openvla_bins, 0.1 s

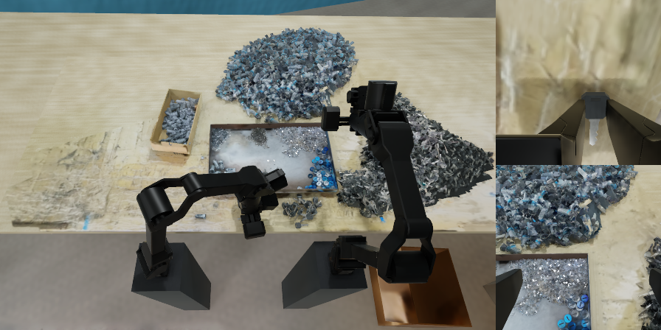R 284 -144 807, 0 -36 93, 100 -1 0, 86. L -1 165 934, -5 51 86, 20 85 -49, 12. Camera 906, 2 -50 -87

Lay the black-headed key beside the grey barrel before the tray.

128 128 128 128 128 128 255 129 125 124 128 128 127 0
